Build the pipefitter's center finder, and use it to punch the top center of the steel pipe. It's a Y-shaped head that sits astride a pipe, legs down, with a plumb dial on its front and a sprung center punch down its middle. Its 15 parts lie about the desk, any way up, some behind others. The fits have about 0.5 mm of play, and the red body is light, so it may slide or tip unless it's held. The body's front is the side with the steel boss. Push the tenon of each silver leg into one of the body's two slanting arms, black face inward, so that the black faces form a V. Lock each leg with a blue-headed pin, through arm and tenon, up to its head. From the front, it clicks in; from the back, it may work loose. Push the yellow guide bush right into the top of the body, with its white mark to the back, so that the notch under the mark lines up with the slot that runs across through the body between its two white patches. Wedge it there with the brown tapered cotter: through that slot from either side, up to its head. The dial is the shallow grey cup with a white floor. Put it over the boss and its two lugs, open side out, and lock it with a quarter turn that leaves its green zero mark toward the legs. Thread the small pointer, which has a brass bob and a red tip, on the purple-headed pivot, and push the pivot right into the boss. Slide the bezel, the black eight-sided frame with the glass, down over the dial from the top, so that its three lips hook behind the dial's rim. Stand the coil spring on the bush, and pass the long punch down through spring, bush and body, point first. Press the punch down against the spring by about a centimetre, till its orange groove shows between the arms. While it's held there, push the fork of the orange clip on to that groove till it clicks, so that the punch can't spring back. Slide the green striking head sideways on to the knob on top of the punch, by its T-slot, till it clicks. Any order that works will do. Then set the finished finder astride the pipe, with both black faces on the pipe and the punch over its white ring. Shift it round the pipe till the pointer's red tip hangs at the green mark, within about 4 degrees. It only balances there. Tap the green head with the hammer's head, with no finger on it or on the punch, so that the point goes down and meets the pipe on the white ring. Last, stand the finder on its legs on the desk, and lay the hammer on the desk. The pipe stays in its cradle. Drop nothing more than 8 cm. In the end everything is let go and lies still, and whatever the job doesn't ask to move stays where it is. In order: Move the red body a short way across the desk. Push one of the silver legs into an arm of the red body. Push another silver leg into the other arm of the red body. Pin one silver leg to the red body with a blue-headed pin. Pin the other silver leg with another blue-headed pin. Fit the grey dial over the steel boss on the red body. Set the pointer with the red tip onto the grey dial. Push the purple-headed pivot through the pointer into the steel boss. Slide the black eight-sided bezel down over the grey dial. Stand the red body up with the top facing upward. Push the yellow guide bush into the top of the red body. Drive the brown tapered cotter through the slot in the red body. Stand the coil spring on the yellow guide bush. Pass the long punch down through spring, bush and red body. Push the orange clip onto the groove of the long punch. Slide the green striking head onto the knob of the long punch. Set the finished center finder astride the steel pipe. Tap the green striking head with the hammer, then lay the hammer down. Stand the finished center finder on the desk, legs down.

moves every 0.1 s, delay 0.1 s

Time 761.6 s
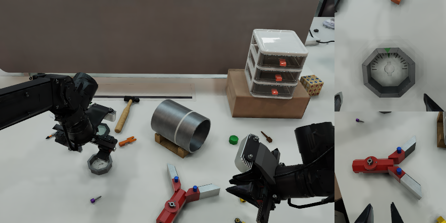C539 R533620336428560535544500590019 L452637372506598521592503461080

L505494501501501496500
L504494501501501497500
L503496501
L501497500
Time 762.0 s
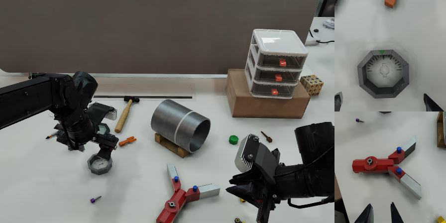C539 R533620336428560535544500590019 L453636372509597521592500460080

hold
hold
hold
hold
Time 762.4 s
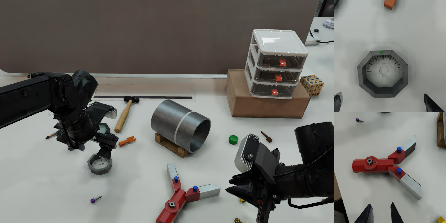C539 R533620336428560535544500590019 L454635372509597522592500460080

L502510502500499500500
L503521503501498500500
L502526505
L502527505
L501522506
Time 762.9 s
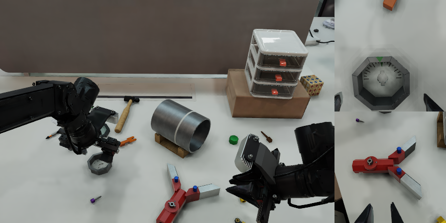C539 R533620336428560535544500590019 L454641373510597523592500461080

L501520505
L501516503
L500513501
L499509500
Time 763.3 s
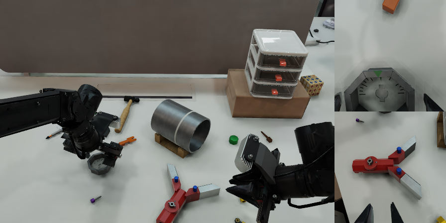C539 R533620336428560535544500590019 L455646375510597524592500461080

L499507500
L499506499
L499506499
L499505499499499501460
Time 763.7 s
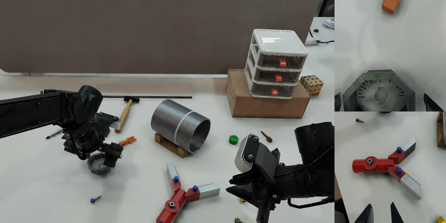C539 R533620336428560535544500590019 L455647375510597524592500461080

L499505499499498501460
L499504499499499501460
L499504499499499500460
L500504499499500500460
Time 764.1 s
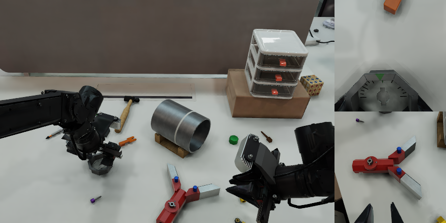C539 R533620336428560535544500590019 L455647375509597524593501462064

L500503499499500500460
L500503499
L499503499
L500503499
L500503499
L499503499
L500503499
L500503499
L499503499
R507500501 L500499499
R513500502 L500495499
R519500501 L506488495499505500490
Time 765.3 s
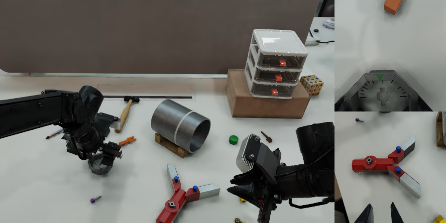C539 R534620336428560535544500590019 L455647375509597524593501462064

R522500499 L512481491500511500490
R519500498 L523477484501522499490
R514499498 L531475479501530499490
R505499498 L538479473501538499490
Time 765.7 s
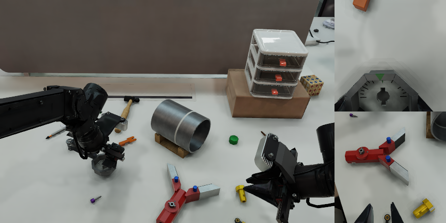C539 R542620336429560536545500589019 L460643370512597520585500447064

R499499497 L541482469500542500490
R497499498 L542483468501544499490
R498499498 L542483467500544499490
R499499499 L541483467500545499490
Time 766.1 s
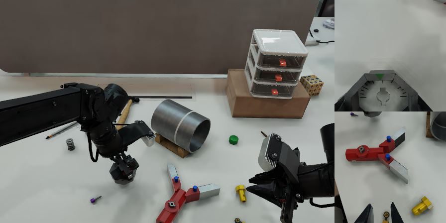C539 R543620336428560536544500590019 L475638359521597510547499412064

L541483466500545499490
L540487465500544500490
L540487465499544499490
L535489468499540499490
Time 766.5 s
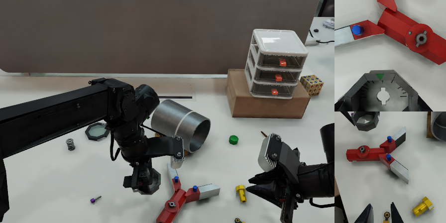C539 R543620336428560535544500590019 L492633347523597498493499400064

L530493470499536499490
L522501478499527499490
L516507484499519499490
L507508493499510499490
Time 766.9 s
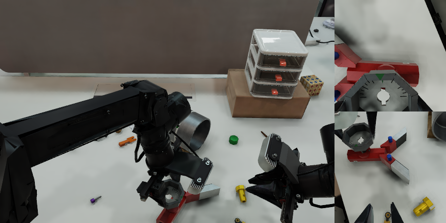C539 R543620336428560535544501590019 L503633338520597488453499412064

L501505499499504498490
hold
hold
L501497498
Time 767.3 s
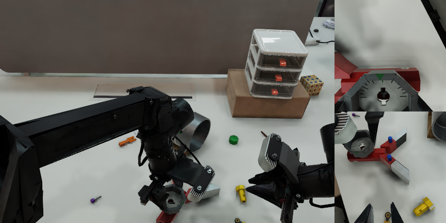C539 R543620336428560535544501590019 L503636338520597487449499414064

L501497497
L501497498
L500497499
L500498499
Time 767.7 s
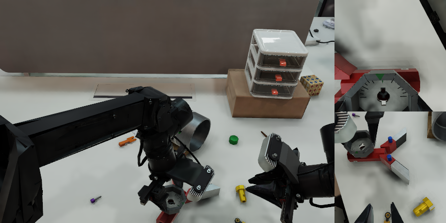C539 R543620336428560535544500590019 L503636338521597486448498414064

L500498500
L500498500
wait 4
L501501500501500500490
L501502499
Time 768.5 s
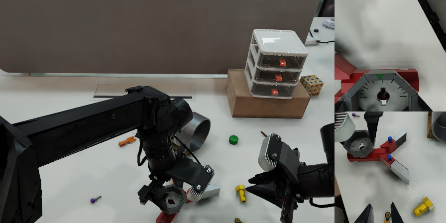C539 R543620336428560535544500590019 L503636337521597486448498414064

L502503499502500501490
L503504499
L502503500
L501503501
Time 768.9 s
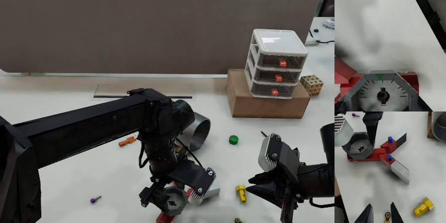C539 R543620336428560535544500590019 L504636337521597486447499415064

L500502502
L499502501
L499502501
L499502501
hold
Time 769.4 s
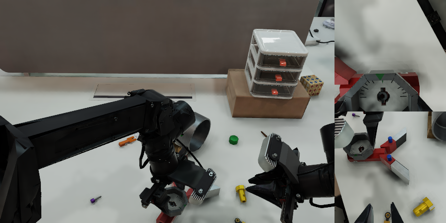C539 R543620336428560535544500590019 L504637337520597487448499415064

hold
hold
hold
L498501501
L496502502499498501490
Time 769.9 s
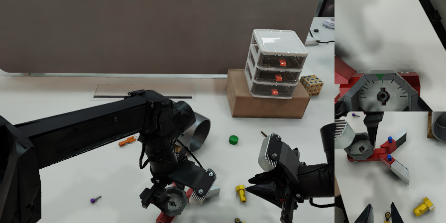C539 R543620336428560535544500590019 L504637337520597487448500415064

L497503503
L499503502
L499504502
L499506502
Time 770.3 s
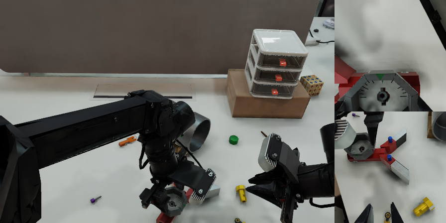C539 R543620336428560535544500590019 L504637337520597487449499414064

L500507501
L500508501
L499508501
L499507501
L499505500
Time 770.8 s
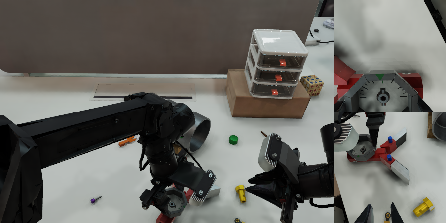C539 R543620336428560535544500590019 L504639337520597487449499414064

L499505500
L499504501
L500500500
hold
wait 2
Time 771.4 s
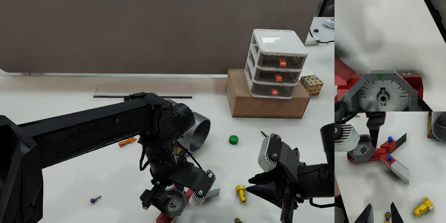C539 R543620336428560535544500590019 L504639337520597487449499414064

hold
L499502501500500499490
L499502501501501498490
hold
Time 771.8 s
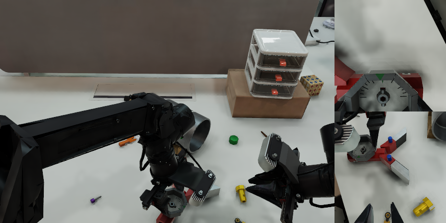C539 R543620336428560535544500590019 L504639337520597487449499414064

hold
L501502500501493500490
L502501500501485500490
L501501501500479501490
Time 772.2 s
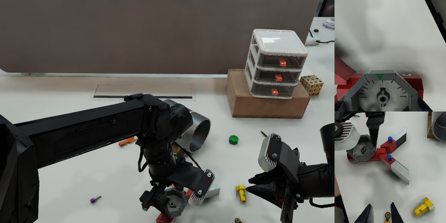C539 R543620336428560535544500590019 L504639337522597489454500411064

L501501501500477501490
L501501501500477500490
L501501501500477500490
L501501501500477500490
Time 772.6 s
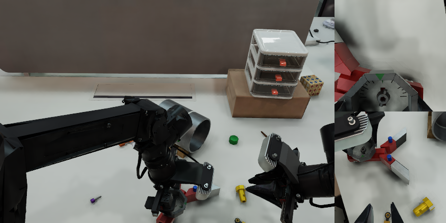C539 R543620336428560535544500590019 L504639338524597495480500402064

L500501501500477500490
L500501501500477500490
L500501501500477500490
L500501501500477500490
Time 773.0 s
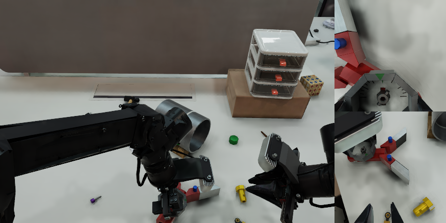C539 R543620336428560535544500590019 L504639338524597502508500400064

L500501501500477500490
L500501501500477500490
L500501501500477500490
L500501501500477500490
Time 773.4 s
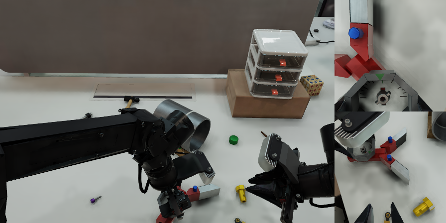C539 R543620336428560535544500590019 L504639338522597509535501406064

L500501501500477500490
L500501501500477500490
L499501501500477500490
L499502501500476500490
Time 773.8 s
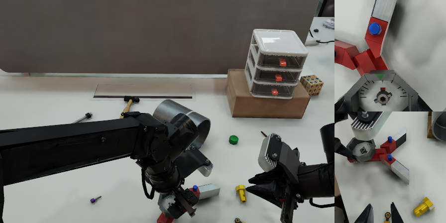C539 R543620336428560535544500590019 L505639339519597515560501420064

L499503501500476500490
L499502501500477500490
L499502501500477500490
L499502500500485500490
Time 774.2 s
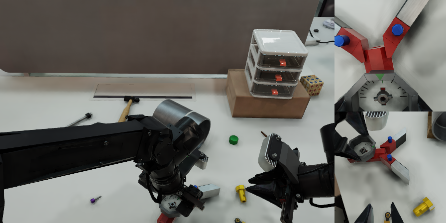C539 R543620336428560535544500590019 L504639339514597520580501440064

L499502500500493501490
L500502500
L500502500
L500502500
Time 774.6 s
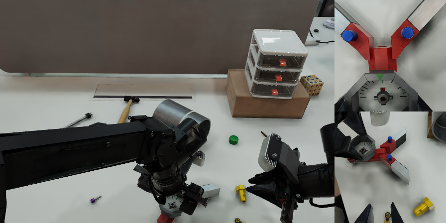C539 R543620336428560535544500590019 L504639339512597521585501448064

L500502500
L500502500
L500502500
L500502500
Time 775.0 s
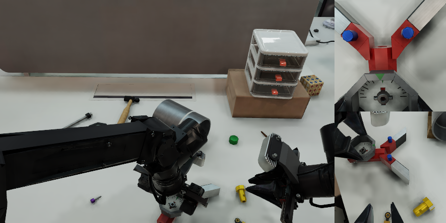C539 R543620336428560535544500590019 L504639339511597521586501448064

L500502500500500500514
L500502500500500500512
L500501500500500500509
L500497501
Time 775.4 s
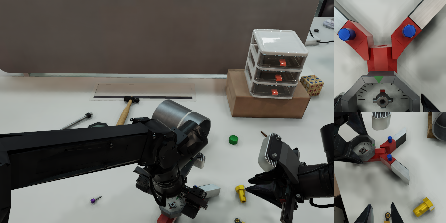C539 R543620336428560535544500590019 L504640339510597520586502448075

L501496501
L501496501
R499505499496501494505 L500493500
R498510499492503489505 L500490499
R498519499486506481500 L498485498
R499525498481508475500 L497482496
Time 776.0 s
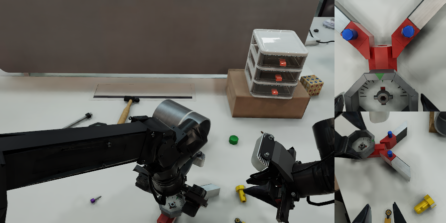C539 R542622336434568532545501590023 L504638339511597521586502448075

R501527495479509470500 L490478499502503496500
R504527493479510469500 L483476503504507493500
R506525492481510468500 L475478511508513488500
R507524492482509467500 L470483517511517485500
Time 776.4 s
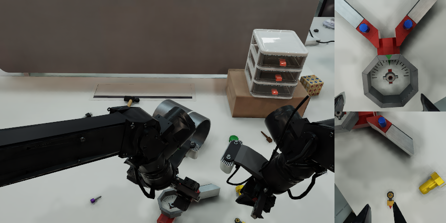C539 R540630335466593516552505585023 L499630338518595523583498444075

R506518493486507473500 L467485521515522481500
R507513494489506479500 L465486522518526479500
R508506496494505488500 L464484522521527478500
R508502498498504494500 L464483521523528478500
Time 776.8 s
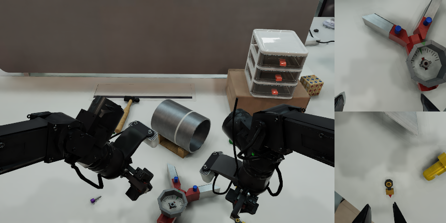C539 R540637333495600501559502581023 L483625346546583531566491426075

R506499499500502497500 L472483516521524482500
R505499500 L479484510518519486500
R504499500 L494489502511513492500
R504499500 L503494498505508496500
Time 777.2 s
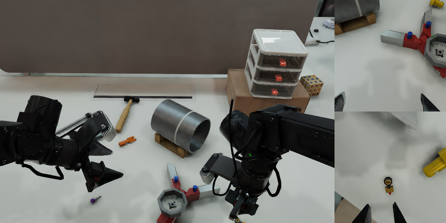C539 R541637333497600500560501580023 L471621352569564534546497411075

R504500499 L506498497502504498500
R504500499 L504498498501503498500
R503500499 L503499498
R502500499 L502499498
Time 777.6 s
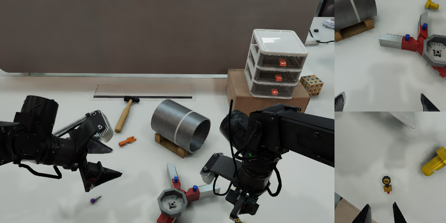C539 R542637333499600501560500580023 L471620351571562533543499410075

L502499498
L502499499
hold
hold
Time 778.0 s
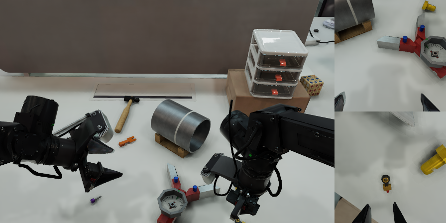C539 R542637333499600501560500580023 L472620351572561532542499409075

hold
R499510501
R498521502500500501500
R497525503
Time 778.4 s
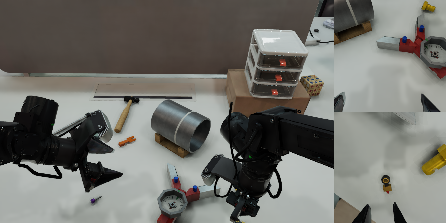C539 R542639332499600500560500580023 L472619351573561532541499409075

R497524503
R497519503
R497517503
R497513502
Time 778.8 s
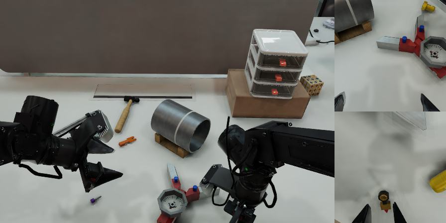C539 R542647333499600501560500580023 L472620351573561532541499409075

R498510502
R498506501
R498504501
R498502500
